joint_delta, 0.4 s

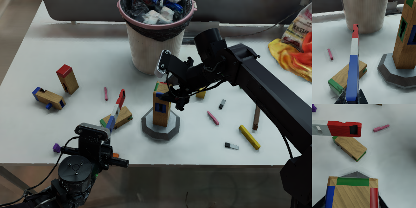R joints 24 117 112 -52 -34 -44, 426 2 187, 14 69 -71, 98 -20 0, 48. L joints -44 65 17 32 -32 -8, 299 154 141, 95 -16 -27, -16 -99 1, 10. Camera -2 12 716, 58 2 -81, 6 -100 2

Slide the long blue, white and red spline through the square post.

R500500500500500500486 L358545521490358440490
